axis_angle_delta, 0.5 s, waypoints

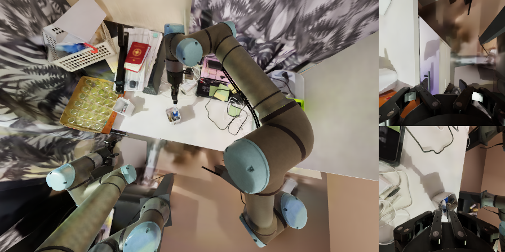R 584 119 126, -52 10 -85, -83 15 53, 14. L 387 498 -3, 35 -13 -93, -87 32 -37, 87. Camera 320 119 720, 18 -10 -98, -15 -99 7

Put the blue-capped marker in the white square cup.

right position: 1.2 -0.3 7.5; rotation: -0.18 -0.98 -0.03 8.4; gripper: 0.0
left position: 0.0 0.0 0.0; gripper: 8.7
